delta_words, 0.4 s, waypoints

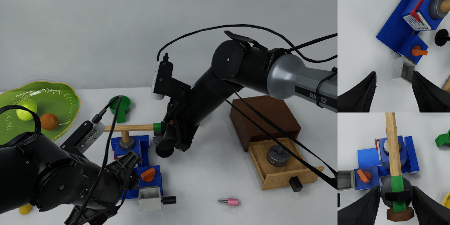R -20 442 364, -54 84 6, 10 -1 100, 44. L -94 448 235, 21 91 35, 67 -39 63, 49. Camera 540, -2 72 69, 100 3 0

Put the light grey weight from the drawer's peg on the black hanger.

R down 17 cw 1 close 5 L down 1 near 1 tipaway 0 open 1
